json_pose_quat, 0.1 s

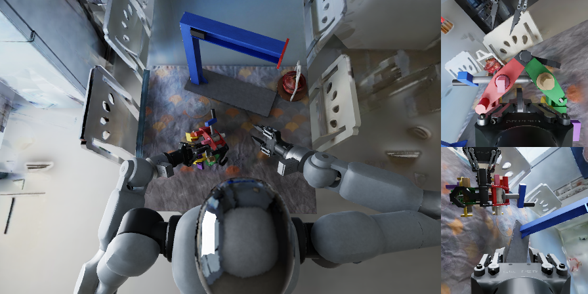R 372 -78 238, 62 59 -52, 67 -4 74, 43. L 344 92 161, 50 -74 -46, -79 -17 -59, 10. Camera -8 28 1217, 31 1 -95, 2 -100 -1
{"right": {"position": [0.372, -0.078, 0.238], "rotation": [0.072, 0.535, 0.689, 0.484], "gripper": 0.043}, "left": {"position": [0.344, 0.092, 0.161], "rotation": [0.066, 0.563, -0.642, 0.516], "gripper": 0.010}}

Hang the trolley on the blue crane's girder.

{"right": {"position": [0.370, -0.076, 0.248], "rotation": [0.125, 0.508, 0.681, 0.513], "gripper": 0.044}, "left": {"position": [0.351, 0.099, 0.174], "rotation": [-0.013, 0.547, -0.650, 0.527], "gripper": 0.000}}
